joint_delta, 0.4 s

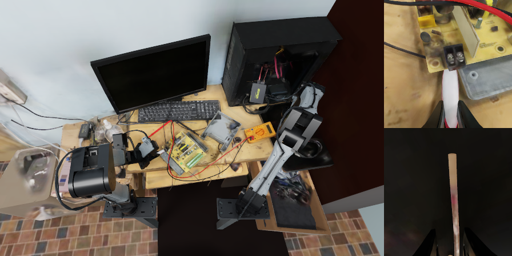R joints -33 139 123 -77 0 -9, 386 -482 45, -4 2 -100, -42 -91 0, 24. L joints 11 85 17 1 49 61, 235 147 14, 39 -69 -60, -87 -50 0, 13. Camera -145 -8 893, 51 -1 -86, 1 -100 2

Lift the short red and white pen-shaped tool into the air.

R500411433526493509501 L557469517383508577487
